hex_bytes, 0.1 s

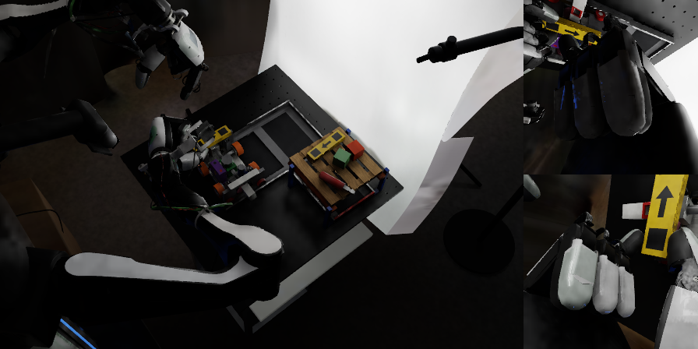R -152 1063 705, 39 87 29, 59 1 -81, 23, tips 37 96 70, 38 47 74, 23 74 6, 39 72 -7, 54 70 -20. L -222 947 784, -21 54 -81, 80 57 17, 86, tips 30 -130 77, 33 -18 81, 19 -74 13, 34 -73 0, 48 -73 -14. Camera 1142, 0 86 51, 100 0 0

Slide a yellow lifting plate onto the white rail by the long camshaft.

800800800800800800FFF800800800800800800800800800800800800800800800800800800800800800087800800800800800800800800800800800800800800800
